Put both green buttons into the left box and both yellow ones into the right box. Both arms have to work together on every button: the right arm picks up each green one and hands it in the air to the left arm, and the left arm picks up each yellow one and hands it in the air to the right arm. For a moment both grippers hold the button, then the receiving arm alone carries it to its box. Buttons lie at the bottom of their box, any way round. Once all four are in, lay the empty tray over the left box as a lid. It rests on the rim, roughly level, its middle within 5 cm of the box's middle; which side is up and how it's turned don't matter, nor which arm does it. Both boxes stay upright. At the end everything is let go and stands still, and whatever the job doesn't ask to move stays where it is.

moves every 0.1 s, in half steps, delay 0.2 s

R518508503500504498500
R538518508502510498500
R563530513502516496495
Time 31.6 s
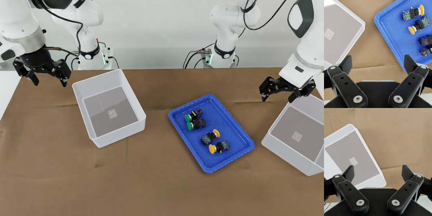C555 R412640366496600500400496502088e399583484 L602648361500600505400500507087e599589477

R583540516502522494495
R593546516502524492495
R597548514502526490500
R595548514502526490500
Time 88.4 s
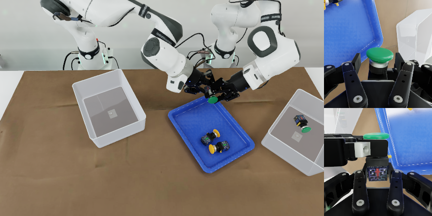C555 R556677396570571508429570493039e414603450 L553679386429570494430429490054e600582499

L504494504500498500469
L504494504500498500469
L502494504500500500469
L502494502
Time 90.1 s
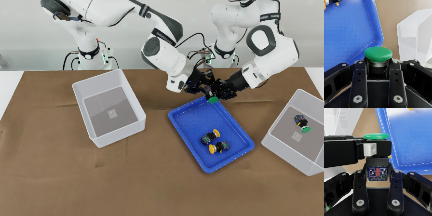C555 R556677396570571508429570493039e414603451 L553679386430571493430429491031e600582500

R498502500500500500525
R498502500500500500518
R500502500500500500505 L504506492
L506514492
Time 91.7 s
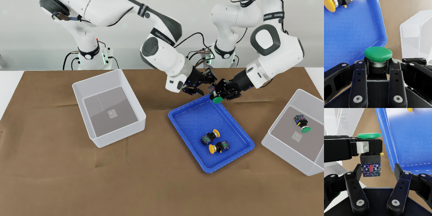C555 R554674394571570507430572495064e412602451 L561678385433574493427432491031e600582500

R450466506496498506500 L563474481501504488490
R452472510496496506500 L565484477503506486490
R452472510496496504500 L575488469503508482490
R456476510496496504500 L563490471505506486490
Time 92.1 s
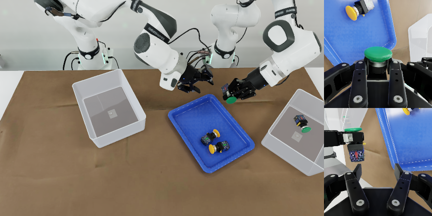C555 R549669393572569508431572496064e408600453 L572675382439579493421439493031e602582500

R460482508496496504500 L568494465505506486490
R466486508494496506500 L572496463505506484490
R470488509494496506500 L580496462503508482490
R474490509496498506500 L566492467503506486490
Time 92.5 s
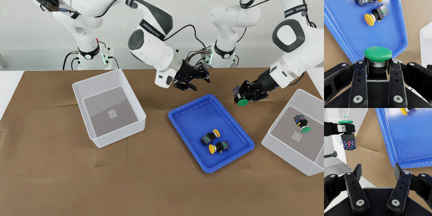C555 R546666393572569508431572495064e406597455 L582675379446584494416446494031e602583497

R474490507496498504500 L568492467503506486490
R474488507496498504500 L572492467505508484490
R472488507496496504500 L582492466505508482490
R474490507496496504500 L567492469505508486490
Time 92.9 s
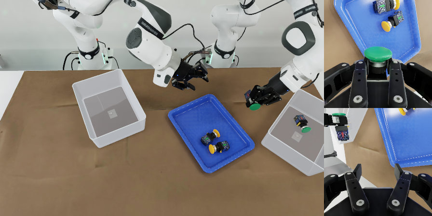C555 R544665393572569508431572496064e405596456 L595675374455589496411455496031e603584491

R474490507494496504500 L570492467503508484490
R474488507494498506500 L574494465503508482490
R472488507494498506500 L584494464503510480490
R474488507496498506500 L567492471503508486490
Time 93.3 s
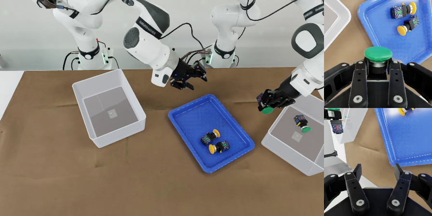C555 R542664393572569508431572495064e404596457 L607675369465593497407465497031e604586486

R474488507496496506500 L571494469503508486490
R474490505496496504500 L576494467503510484490
R474488505494496504500 L586494466503512482490
R474490505494498504500 L571494469503512486490
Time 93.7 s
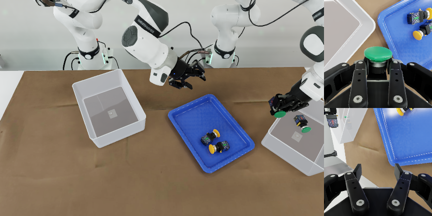C555 R541663393571570508430572495064e403595458 L618675365474597498403474498031e605588481

R474490507496498504500 L574496467503512486490
R474490507496498506500 L578498467503512484490
R472488507496498506500 L586500464503512480490
R476490505494498506500 L569498471503510484490
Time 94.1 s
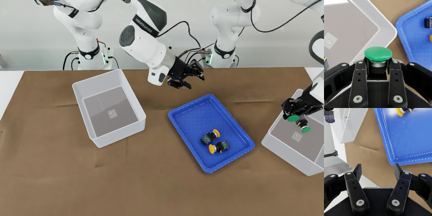C555 R539663393572569508431572496064e402594459 L630675361483599499401483501031e606590476

R474488505494496506500 L567512471503510484490
R474490507494496504500 L569528471505510484490
R472488507494496504500 L578540467503512480490
R474490505494498504500 L563534471501510484490
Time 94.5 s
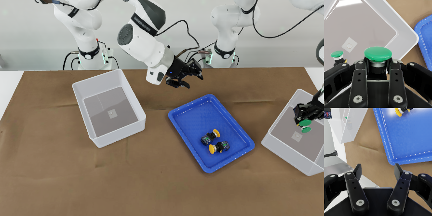C555 R538662393572569508431572495064e401594460 L639677357492600500400492502031e607593471

R474492505496498506500 L543550474500508490490
R476492505496498506500 L527564481500508496490
R476490505496498506500 L523578487500506500490
R478490505494498506500 L518568493500506500490
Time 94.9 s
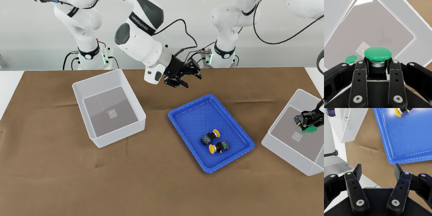C555 R536661392572569508431572495064e400593461 L648685354500600501400500504031e608596466

R480492505494498506500 L512574499
R482494507494498506500 L504576502500506504490
R484496507494498504500 L498578504500506504490
R484496507496498504500 L496558504498504504490
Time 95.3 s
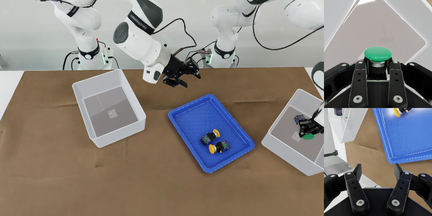C555 R535660392572569508431572495064e400592462 L651697352502600502400501505031e609600461

R484496505494498504500 L492552502498504506490
R486498503496498506500 L490544502498504506490
R490498502496498504500 L488540501498504508490
R496498502 L488534501498504508490
